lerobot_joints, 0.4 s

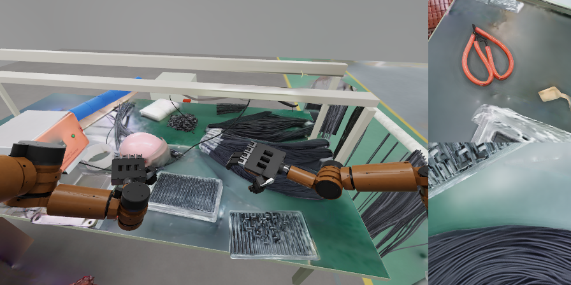R joints 148 -54 -1 69 -95 -33 -28, 628 -145 154, 14 4 -99, -93 -34 -15, 111, tips -94 -59 160, -148 -175 145, -124 -197 143, -38 -91 42, -19 -109 35. L joints -138 -76 -8 72 32 -104 84, 678 353 92, 10 8 -99, 56 82 12, 24, tips -95 80 143, -91 107 142, -62 117 141, -37 90 43, -18 109 35. Torso joints 583. Base. Head 0 39. Camera 95 -1 787, 78 0 -63, 0 -100 0
{"right_j1.pos": 147.5, "right_j2.pos": -54.0, "right_j3.pos": -1.5, "right_j4.pos": 69.2, "right_j5.pos": -95.1, "right_j6.pos": -33.5, "right_j7.pos": -27.8, "right_grip.pos": 74, "right_thumb_x.pos": -94.3, "right_thumb_y.pos": -58.8, "right_thumb_z.pos": 160.4, "right_index_x.pos": -147.6, "right_index_y.pos": -174.8, "right_index_z.pos": 145.3, "right_middle_x.pos": -124.0, "right_middle_y.pos": -197.1, "right_middle_z.pos": 143.1, "right_ring_x.pos": -37.5, "right_ring_y.pos": -90.6, "right_ring_z.pos": 41.8, "right_little_x.pos": -18.7, "right_little_y.pos": -109.0, "right_little_z.pos": 35.0, "left_j1.pos": -138.0, "left_j2.pos": -76.0, "left_j3.pos": -8.3, "left_j4.pos": 72.5, "left_j5.pos": 31.6, "left_j6.pos": -104.0, "left_j7.pos": 84.1, "left_grip.pos": 16, "left_thumb_x.pos": -94.7, "left_thumb_y.pos": 79.8, "left_thumb_z.pos": 143.0, "left_index_x.pos": -91.1, "left_index_y.pos": 106.7, "left_index_z.pos": 142.0, "left_middle_x.pos": -61.9, "left_middle_y.pos": 117.2, "left_middle_z.pos": 141.1, "left_ring_x.pos": -36.6, "left_ring_y.pos": 90.3, "left_ring_z.pos": 43.3, "left_little_x.pos": -18.4, "left_little_y.pos": 109.2, "left_little_z.pos": 34.7, "t1.pos": 583.1, "forward.pos": 0.0, "left.pos": 0.0, "turn_left.pos": 0.0, "pan.pos": 0.0, "tilt.pos": 39.3}

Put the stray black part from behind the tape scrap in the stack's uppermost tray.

{"right_j1.pos": 147.5, "right_j2.pos": -54.0, "right_j3.pos": -1.5, "right_j4.pos": 69.2, "right_j5.pos": -95.1, "right_j6.pos": -33.5, "right_j7.pos": -27.8, "right_grip.pos": 73, "right_thumb_x.pos": -94.3, "right_thumb_y.pos": -58.7, "right_thumb_z.pos": 160.4, "right_index_x.pos": -147.3, "right_index_y.pos": -174.4, "right_index_z.pos": 145.5, "right_middle_x.pos": -123.6, "right_middle_y.pos": -196.6, "right_middle_z.pos": 143.3, "right_ring_x.pos": -37.6, "right_ring_y.pos": -90.6, "right_ring_z.pos": 41.8, "right_little_x.pos": -18.7, "right_little_y.pos": -109.0, "right_little_z.pos": 35.0, "left_j1.pos": -138.1, "left_j2.pos": -78.6, "left_j3.pos": -8.3, "left_j4.pos": 71.2, "left_j5.pos": 32.4, "left_j6.pos": -104.3, "left_j7.pos": 84.9, "left_grip.pos": 15, "left_thumb_x.pos": -94.8, "left_thumb_y.pos": 79.3, "left_thumb_z.pos": 143.6, "left_index_x.pos": -91.3, "left_index_y.pos": 107.2, "left_index_z.pos": 142.7, "left_middle_x.pos": -61.9, "left_middle_y.pos": 117.1, "left_middle_z.pos": 141.1, "left_ring_x.pos": -36.7, "left_ring_y.pos": 90.5, "left_ring_z.pos": 43.3, "left_little_x.pos": -18.4, "left_little_y.pos": 109.2, "left_little_z.pos": 34.9, "t1.pos": 583.1, "forward.pos": 0.0, "left.pos": 0.0, "turn_left.pos": 0.0, "pan.pos": 0.0, "tilt.pos": 39.2}
